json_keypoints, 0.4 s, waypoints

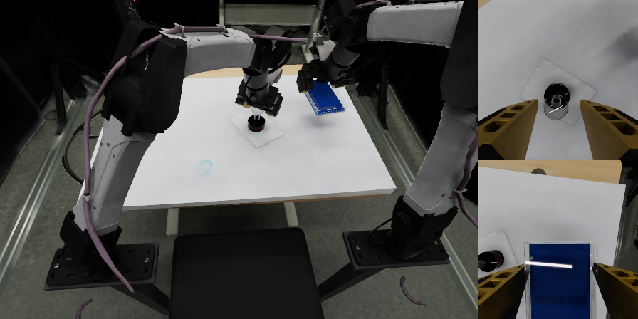R 433 -223 113, 39 5 -92, 14 -99 1, 86. L 390 -49 76, 31 -17 -93, -49 -87 0, 59. Camera -158 59 579, 59 -6 -80, -7 -100 3
{"right": {"points": [387.0, -228.9, 223.4, 425.7, -170.2, 112.7, 441.1, -275.2, 113.3]}, "left": {"points": [352.4, -28.4, 188.0, 370.6, -83.6, 75.9, 409.4, -15.1, 76.1]}}

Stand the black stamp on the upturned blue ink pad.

{"right": {"points": [386.8, -228.7, 223.5, 426.4, -175.9, 112.7, 440.0, -268.9, 113.2]}, "left": {"points": [351.6, -25.3, 178.2, 369.1, -79.4, 65.6, 406.2, -11.0, 65.4]}}
